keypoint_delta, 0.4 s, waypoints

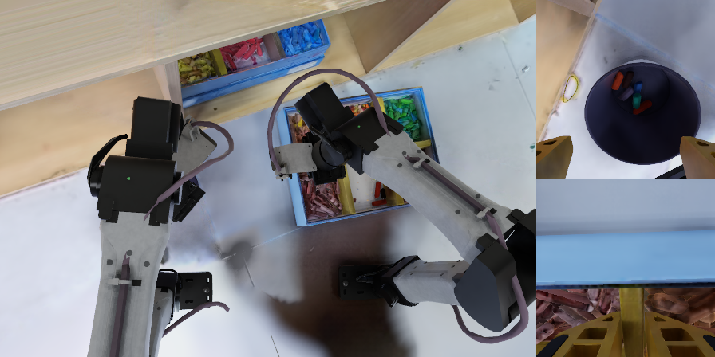R 224 734 124, 0 100 0, -19 0 98, 12. L -57 648 72, 1 99 14, 78 8 -62, 70. Camera 794, 18 98 12, 98 -18 0

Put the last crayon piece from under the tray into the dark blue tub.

R502503500513500474502500528 L500500500504501497496500503
